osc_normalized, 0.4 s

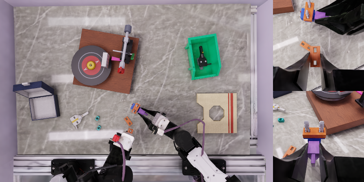R 269 -17 98, 51 85 -12, 86 -51 -2, 20. L 184 38 144, 69 -38 -62, -37 -92 14, 20. Camera 359 1 856, 0 1 -100, 0 -100 -1

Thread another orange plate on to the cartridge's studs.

[0.000, 0.000, 0.000, 0.000, 0.000, 0.000, 1.00, 0.428, -0.070, 0.264, -0.076, -0.017, -0.076, 1.00]
